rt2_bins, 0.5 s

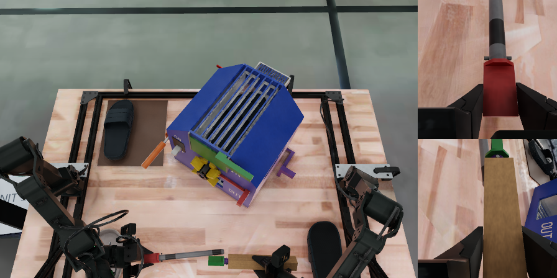R -239 -124 99, 53 68 -50, 70 -2 71, 28. L -226 179 53, 2 -71 -70, -99 -10 7, 26. Camera -299 -2 1020, 43 1 -90, 1 -100 -1

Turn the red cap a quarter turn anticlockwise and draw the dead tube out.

0 128 128 128 128 128 128 216 127 131 120 134 116 105 216
